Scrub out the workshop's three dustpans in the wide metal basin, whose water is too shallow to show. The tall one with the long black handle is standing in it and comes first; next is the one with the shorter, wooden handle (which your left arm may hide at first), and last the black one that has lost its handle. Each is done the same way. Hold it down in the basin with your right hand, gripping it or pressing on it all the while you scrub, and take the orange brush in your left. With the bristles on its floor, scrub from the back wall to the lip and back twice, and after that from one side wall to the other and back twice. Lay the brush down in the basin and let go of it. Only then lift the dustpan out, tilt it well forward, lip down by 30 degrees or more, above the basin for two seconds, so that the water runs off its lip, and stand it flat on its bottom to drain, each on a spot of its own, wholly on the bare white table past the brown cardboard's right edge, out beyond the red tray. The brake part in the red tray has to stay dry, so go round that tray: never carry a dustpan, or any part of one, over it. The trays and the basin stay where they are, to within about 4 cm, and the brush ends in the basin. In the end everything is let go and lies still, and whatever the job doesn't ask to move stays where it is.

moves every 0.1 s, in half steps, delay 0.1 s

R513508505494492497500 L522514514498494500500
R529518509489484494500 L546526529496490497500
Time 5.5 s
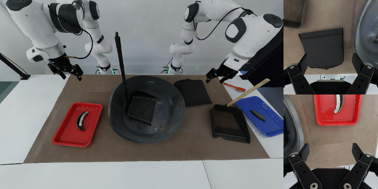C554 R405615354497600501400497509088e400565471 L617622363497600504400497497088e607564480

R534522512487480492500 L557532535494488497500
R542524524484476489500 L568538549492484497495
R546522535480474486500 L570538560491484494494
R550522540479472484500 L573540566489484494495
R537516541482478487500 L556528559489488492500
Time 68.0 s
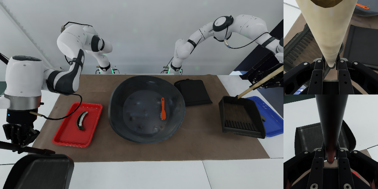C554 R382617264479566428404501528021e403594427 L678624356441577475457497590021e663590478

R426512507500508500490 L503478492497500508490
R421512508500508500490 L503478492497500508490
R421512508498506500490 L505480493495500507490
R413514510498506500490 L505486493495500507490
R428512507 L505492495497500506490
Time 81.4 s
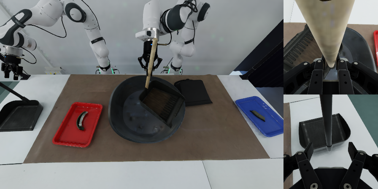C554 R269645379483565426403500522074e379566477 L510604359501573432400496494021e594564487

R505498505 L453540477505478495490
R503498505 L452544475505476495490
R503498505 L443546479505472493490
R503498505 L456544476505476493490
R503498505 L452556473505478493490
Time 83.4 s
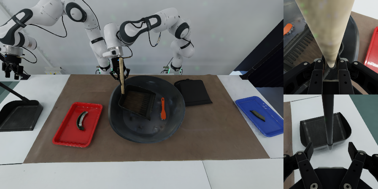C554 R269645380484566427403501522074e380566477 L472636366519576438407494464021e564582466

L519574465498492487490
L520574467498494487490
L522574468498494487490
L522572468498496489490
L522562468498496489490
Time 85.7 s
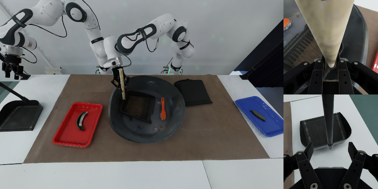C554 R269645380484566427403501522074e380566477 L473650363524575438408498462021e560586463

L514512490
L514512490
L514512490
L516512491
L516512491
L516512491
L516512491
L516512491
L514510492
L511508496
L508508501
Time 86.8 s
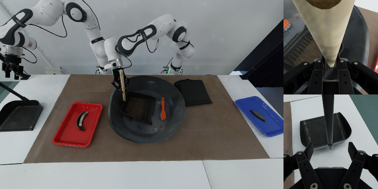C554 R269645380484566427403501522074e380566477 L474651361524575438408498462021e560586463

L506506503
L505506505
L505506505
L505506505
L505506505
L505506505
L505506505
L506506503
L506506503
L506506503502500498537
L506506503502500498537
L506506503502500498537
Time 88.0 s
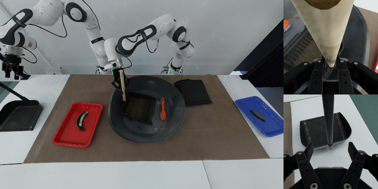C554 R269645380484566427403501522074e380566477 L474651361524574438408498462032e560586463

L504504503500500498526
L502498502500500500513
L500496502
L500494502
L500494502
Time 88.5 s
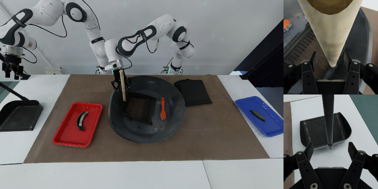C554 R269645380484566427403501522074e380566477 L474652361525574438408499462058e560586463

L498494502
L498494502
L498494502
L498494502
L500494500
L500496500
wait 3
L489500528
L477500557
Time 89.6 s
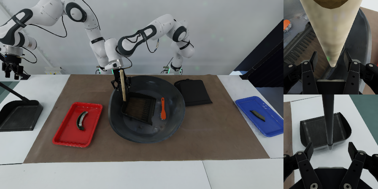C554 R269644380484566427403501522074e380566477 L474652362524574438407499462058e560585464

L473500566
L495504580504500501500
L523508584506502499500
L539510574506502501500
L565514553510504502500
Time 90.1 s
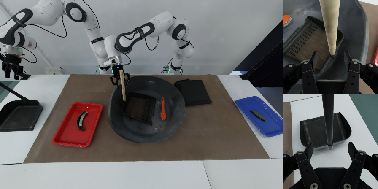C554 R269644380484566427403501522074e380566477 L473653374523574437406501466058e563581468

L582518531511508506500
L597522514513510506500
L582520507513508506500
L586518506513510505500
L582516507513514505500
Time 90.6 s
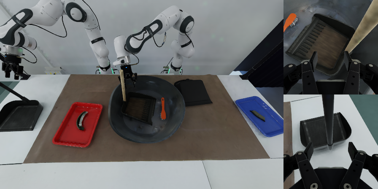C554 R269644380484566427403501522074e380566477 L486655375520577439405501470058e573573473

L586518508514516503500
L570514509511512504500
L574512508511512504500
L574512506513514505500
L582514505513516505500
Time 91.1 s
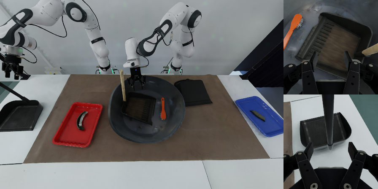C554 R269644380484566427403501522074e380566477 L501659375515580442403502478058e583568478

L567508502511512504500
L569506503509512504495
L571506503509514504495
L577510502511516504495
L561506501509514504500
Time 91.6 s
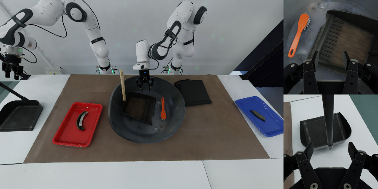C554 R269644380484566427403501522074e380566477 L516663374510584446401502486053e591565483

L567504500509514504500
L567502498509514504500
L576506498509516504500
L562500497508512503500
L564504496508512503500
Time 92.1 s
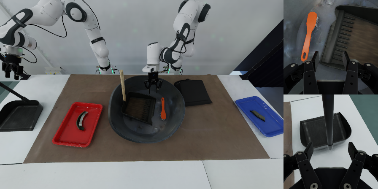C554 R269644380484566427403501522074e380566477 L532667373505587451400502494053e598563487

L566506496508514503500
L574510493509516504500
L560506493508512503500
L554520494506510503500
L544532494503508505500
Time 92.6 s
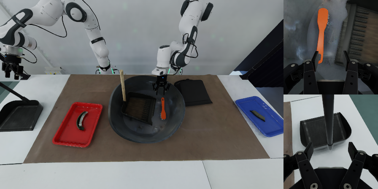C554 R269644380484566427403501522074e380566477 L545671372501589455400502501053e601563489

L538542495503508505500
L534540492504508503500
L521538488502506502500
L507534485
L497532481
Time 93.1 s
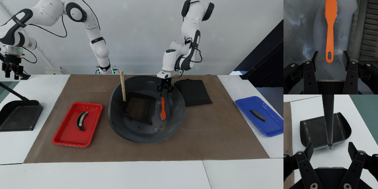C554 R269644380484566427403501522074e380566477 L552679374498590457400500504053e602563488

L496530479
L495526475
L497522473
L497518473
L497518473
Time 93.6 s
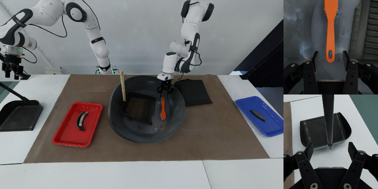C554 R269644380484566427403501522074e380566477 L552684375497590457400500506053e601563486

L495518475
L495514475
L493508474
L493502474
L493500474
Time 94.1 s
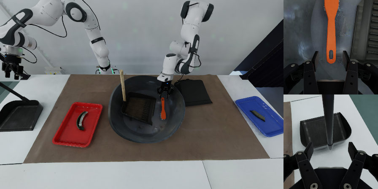C554 R269644380484566427403501522074e380566477 L553686375497590457400500506053e600564484

L493498472
L493498472
L493498472
L493498474
L493498474
L493498474
L492498476
L490498476
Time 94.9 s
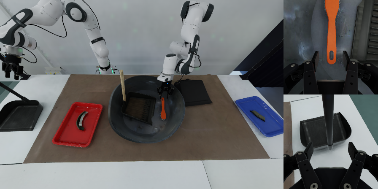C554 R269644380484566427403501522074e380566477 L553686374497590457400500505053e600564484

L490498476
L490498476
L490498476
L490498476
L492500478
L493500482
L496502489
L497500493
hold
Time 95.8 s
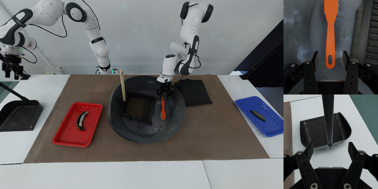C554 R269644380484566427403501522074e380566477 L552686372498590456400500505053e599564482

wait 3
R508502491e502500498
R534502468500494500500e507498497
R575502435500484500500e515498497
R626502399500474500500e525496497
R680504373500464500500e537492499
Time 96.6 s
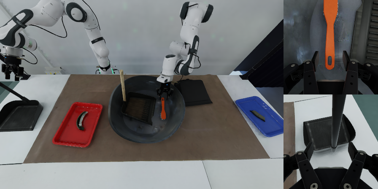C554 R277644372488566426401501516074e381566476 L552686371498590456400500505053e599564482

R733504360500454500500e548490505
R684504408500466500500e541490512
R713502415500462502500e547488521
R752502423500454502500e549488529
R702500450498464500500e541488530
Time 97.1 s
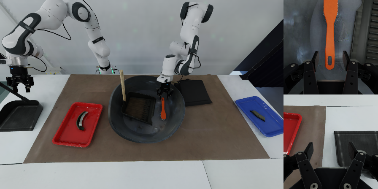C554 R320646344511567426401501486074e387565475 L552686371498590456400500505053e599564482

R751502449498456502500e544488537
R787504464498448500500e541488544
R725502485498458500500e531490540
R765504496498452500500e530490546
R789504519496446499500e527490552
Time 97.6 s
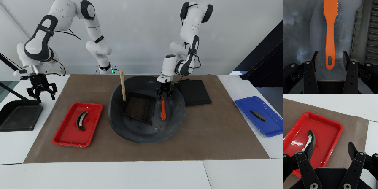C554 R364646334530567432408501461074e393564477 L552686371498590456400500505053e599564482

R721504527496458499500e518492546
R752504547496452499500e515492552
R761504571496448499500e508494556
R697502565496460499500e503494549
R714502584496456497500e499496551
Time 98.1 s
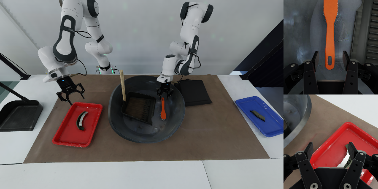C554 R414648338549567445425501434074e397563481 L552686371498590456400500505053e599564482

R711502602496454497500e493496551
R724504621496450497500e489496551
R714504631496450497500e485498550
R676502626496456497500e481498545
R625500606495466495500e478500541
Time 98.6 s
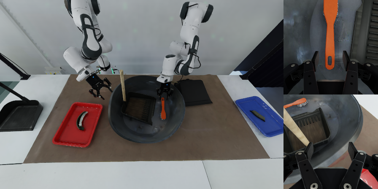C554 R459650357564568464450501413074e397563486 L552686371498590456400500505053e599564482

R571498578495478495500e480500533
R528498548497488495500e481500527
R501496529497494495500
R492496519
R491494517
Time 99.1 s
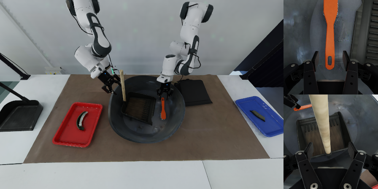C554 R465650363566567468456501410074e397562488 L552686371498590456400500505053e599564482

R494494519
R496494520
R498494520
R498494520
R496494520
R497494518
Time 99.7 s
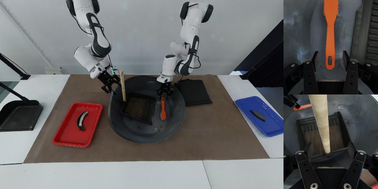C554 R465650363567567467456500410074e396562489 L552686371498590456400500505053e599564482

R497494516
R498496512
R501496508
R499498506
R499498506
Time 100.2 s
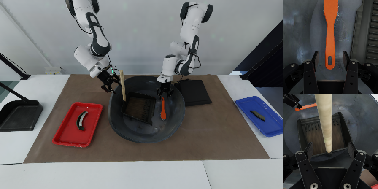C554 R465650364567566467456500410074e395562490 L552686371498590456400500505053e599564482

R499498506
R501498506
R501498506
R501498506
R499498506
R499498504
R499498504
R499496504
R501496504
R501496504
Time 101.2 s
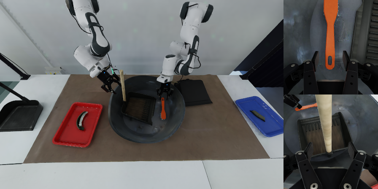C554 R465649365568566467456500410074e395562490 L552686371498590456400500505053e599564482

R501498504
R501498504
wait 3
R517502495500500500490 L500516500
R531506487500500500490 L500530500
R540508481500500500490 L500540500
R537510474 L500542500
R533512465 L496544499
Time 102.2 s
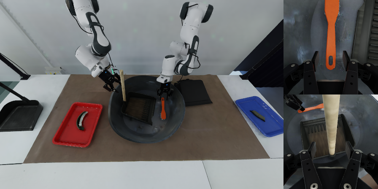C554 R468649366570565469458501409064e395562490 L553688372500590456400502504053e598564481

R530514461 L492540497
R530518457499504506500 L491538494
R528520456499504506500 L491534492
R528520456499504506500 L491534492
R528520456 L492532490
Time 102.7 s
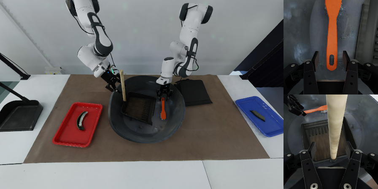C554 R472649365569565468458501409064e397562488 L553693373500590456400502504053e597565478

R528518458 L492530490
R523516462 L492524490
R517516464 L492520488
R514514466 L492516488
R512514468 L492514488
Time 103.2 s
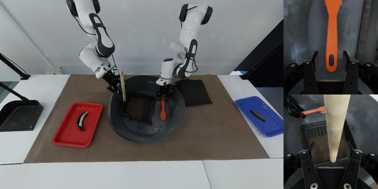C554 R474650364569565469458501409064e398563486 L553695373500590456400502504053e597566476

R512514468 L492514490
R512514468 L492514490
R512514468 L493514493
R512514468 L495512493
R510514469 L495510493
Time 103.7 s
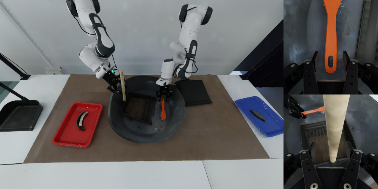C554 R474649363569565468458500409064e398563486 L552695372499590456400501504053e596566476

R511516472 L495508493
R508516479 L495508493
R503512486 L497508495
R502508490 L497508495
R499506492 L497506495
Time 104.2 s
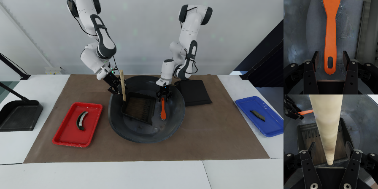C554 R475651361568566467457499410064e400563483 L552696372499590456400501505053e596566475

R499506492 L499506496
R499506494 L499506496
R499506494 L498506498
R499506494 L496506497
R499506494 L496506497
R499506494 L496506497
R499506494 L496506497
R501506494 L496504497
R501504494 L498504498
R501502496 L498504498
hold
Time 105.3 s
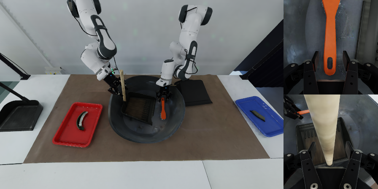C554 R476651360568566467457499410064e401563483 L552696372498590456400500505053e596566475

hold
hold
hold
hold
hold
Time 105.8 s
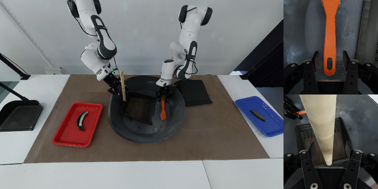C554 R475651360568566467456500410064e401563482 L552696371498590456400500505053e596567474

R500500502500500500460 L500500500500500500460
R500500502500500500460 L500500500500500500460
R500500502500500500460 L500500500500500500460
R500500502500500500460 L500500500500500500466
R500500502500500500472 L500500500500500500476
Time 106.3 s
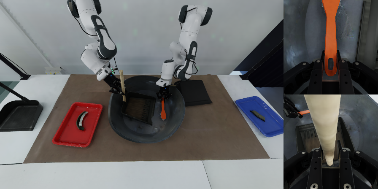C554 R476651360568566467456500410021e401563482 L552696371498590456400500505024e596567474

R498500502500500500479 L500500500500500500476
R498500502500500500480 L500500500500500500476
R498500502500500500480
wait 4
R498502500500500498490 L500476500
R496504499 L500456500
R496506497 L500442502
R498506500500498498490 L501446508
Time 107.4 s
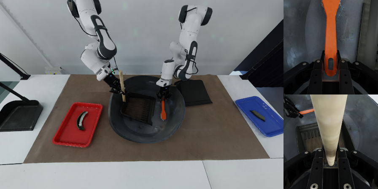C554 R475651360568566467455500410021e401563482 L551694369497589455400499504024e596566475

R498506500 L503446515
R498506500 L504450521
R500506500 L504454523505502497490
R500506500 L503458525505502497490
R500506500 L505462525505502497490
